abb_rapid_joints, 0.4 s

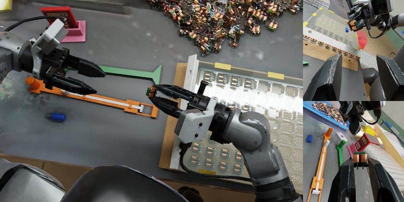R joints -41 -31 41 -1 14 -20 44, 231 76 174, -6 99 -12, 80 12 59, 18. L joints 5 68 16 2 -60 29 -87, 199 185 174, 17 -98 -9, -84 -19 51, 41. Camera 100 17 724, 20 11 -97, 47 -88 0
T_ROB_R: MoveAbsJ [-41.5,-30.7,40.5,-1.0,13.8,-20.2,44.3], vmax, fine, tool0;
T_ROB_R: g_MoveTo 17.7;
T_ROB_L: MoveAbsJ [5.0,67.7,16.1,1.7,-60.4,28.9,-86.7], vmax, fine, tool0;
T_ROB_L: g_MoveTo 41.2;

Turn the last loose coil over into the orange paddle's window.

T_ROB_R: MoveAbsJ [-42.4,-31.5,41.0,-7.0,12.0,-7.3,45.1], vmax, fine, tool0;
T_ROB_R: g_MoveTo 5.2;
T_ROB_L: MoveAbsJ [6.2,71.9,15.3,8.0,-55.7,21.6,-91.6], vmax, fine, tool0;
T_ROB_L: g_MoveTo 42.3;
